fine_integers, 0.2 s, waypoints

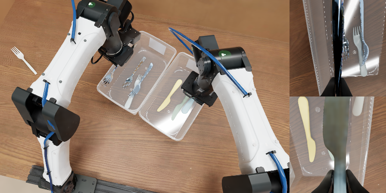R 363 -123 155, -1 0 -100, -41 -91 0, 15. L 436 149 166, 7 -7 -100, -43 -90 3, 6. Camera 148 2 748, 29 6 -95, 20 -98 0
36337,-12263,15464,30733,-6508,-185,1487,43630,14905,16636,30152,-6750,1303,630

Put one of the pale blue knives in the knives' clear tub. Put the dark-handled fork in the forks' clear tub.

36842,-9823,13380,30708,-6536,-212,0,44291,11540,16070,29942,-6067,1443,0
